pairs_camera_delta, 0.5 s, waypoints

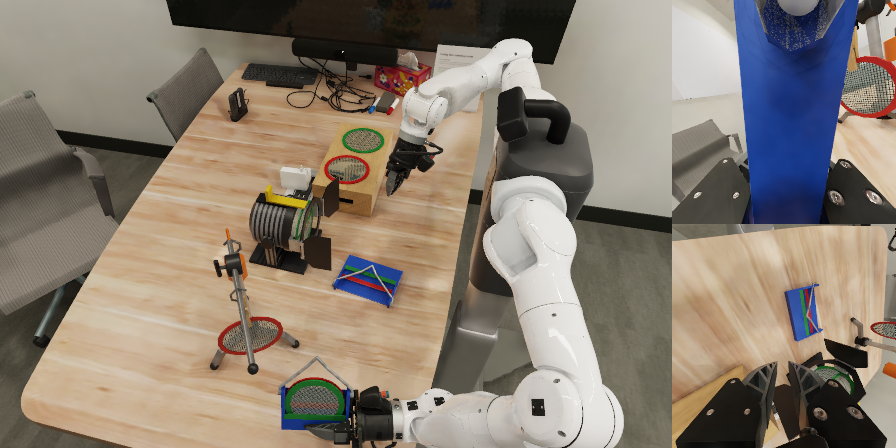R 152 -95 1280, -29 85 45, -57 22 -79, 16. L -49 394 897, -100 0 0, 0 -42 91, 21. Camera 1042, 0 -70 -71

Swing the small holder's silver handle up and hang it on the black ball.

R: rotation rx=+0.0 ry=-0.1 rz=+0.1 grip=-1 | L: position x=-85 y=-3 z=-62 rotation rx=+20.2 ry=-7.1 rz=-8.8 grip=-21
